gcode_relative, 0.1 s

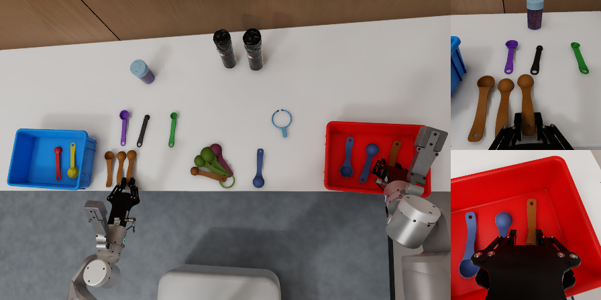R 550 -494 44, 50 -19 -85, -34 -94 1, 29. L 512 217 21, 93 0 -38, 0 -100 0, 18. Camera 447 -216 861, 18 17 -97, 1 -99 -17

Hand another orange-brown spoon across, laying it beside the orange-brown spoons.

T1 G91 G1 X5.3 Y-4.6 Z-7.6 A0.0 B0.0 C0.0 S27.8
T2 G91 G1 X0.0 Y0.0 Z0.0 A0.0 B0.0 C0.0 S32.6
